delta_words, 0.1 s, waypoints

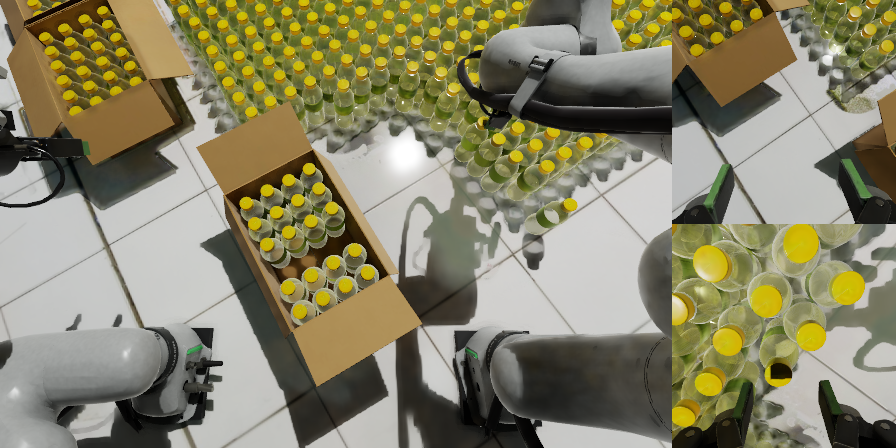R 327 715 466, 1 100 0, -32 0 -95, 60. L -488 527 295, 0 88 48, 100 0 0, 91. Camera 929, -4 96 28, 100 4 0

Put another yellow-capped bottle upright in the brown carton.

R left 3 down 4 away 9 tipaway 0 open 1
